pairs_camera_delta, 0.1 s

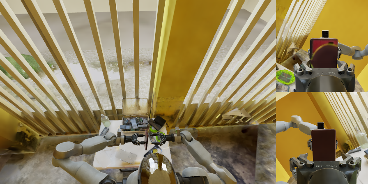R 107 393 1068, -100 6 -1, -3 -33 94, 97. L 68 390 1067, 99 2 11, 10 34 -94, 80. Camera 1333, -3 -65 -76

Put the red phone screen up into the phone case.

R: position x=-1 y=+0 z=-1 rotation rx=+0.0 ry=-0.2 rz=+0.0 | L: position x=-3 y=-6 z=-4 rotation rx=+0.3 ry=+2.2 rz=-1.9 grip=-40
